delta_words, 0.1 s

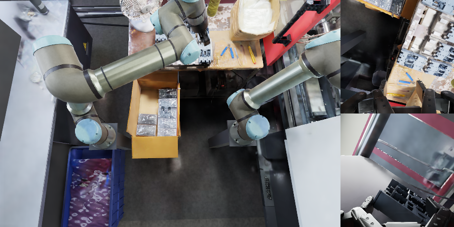R 1200 730 582, 97 -15 21, 24 84 -49, 88. L 161 752 558, 32 94 12, -36 0 93, 55. Camera 1109, 0 97 24, 100 0 0

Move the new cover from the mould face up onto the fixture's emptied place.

R left 1 up 1 near 11 tipnear 7 cw 3 tipright 1 close 1 L right 0 open 1
